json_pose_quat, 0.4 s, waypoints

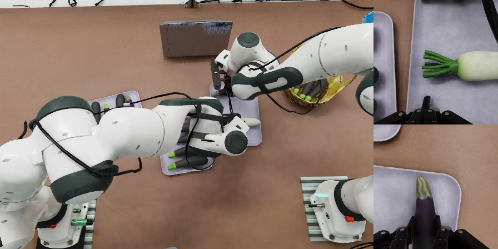R 472 -145 25, -1 5 -100, 99 10 0, 33. L 259 -95 18, 34 0 -94, 0 -100 0, 0. Camera -28 45 1025, 32 0 -95, -2 -100 0
{"right": {"position": [0.472, -0.145, 0.025], "rotation": [0.018, -0.669, -0.743, -0.016], "gripper": 0.033}, "left": {"position": [0.259, -0.095, 0.018], "rotation": [0.002, -0.985, 0.003, -0.172], "gripper": 0.000}}

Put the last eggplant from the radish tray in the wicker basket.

{"right": {"position": [0.471, -0.157, 0.074], "rotation": [0.019, -0.669, -0.743, -0.017], "gripper": 0.000}, "left": {"position": [0.258, -0.096, 0.011], "rotation": [0.003, -0.985, 0.003, -0.171]}}
